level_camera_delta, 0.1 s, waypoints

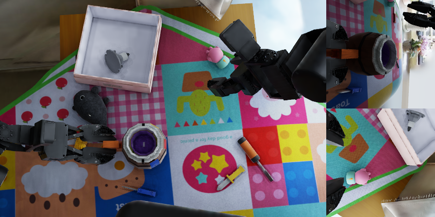R 143 1023 335, -35 88 33, 69 0 72, 59. L -124 1049 159, 88 47 0, 1 -1 -100, 16. Camera 1115, 0 97 23, 100 0 0

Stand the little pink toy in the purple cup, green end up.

R515515512499501500496 L500500500499500500484
